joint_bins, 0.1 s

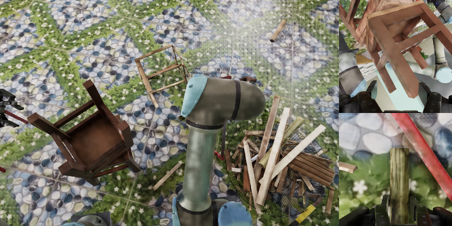R joints 77 -43 108 -156 -90 228, 585 -263 15, -1 0 -100, -87 -50 0, 38. L joints 115 -48 58 -25 -123 205, 438 462 448, -50 -84 -21, 66 -53 53, 68. Camera 62 -62 1187, 40 -5 -91, -12 -99 0

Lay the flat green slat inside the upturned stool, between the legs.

128 128 128 128 128 128 110 128 128 128 128 128 128 199
